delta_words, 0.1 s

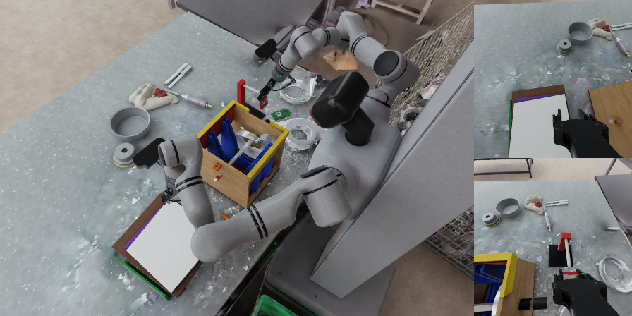R 106 894 894, -29 93 24, 63 0 78, 42. L -191 885 457, -19 97 17, 67 0 74, 51. Camera 1090, 0 83 56, 100 0 0

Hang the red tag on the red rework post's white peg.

R left 3 down 2 away 3 cw 1 close 41 L right 0 tipaway 0 open 1
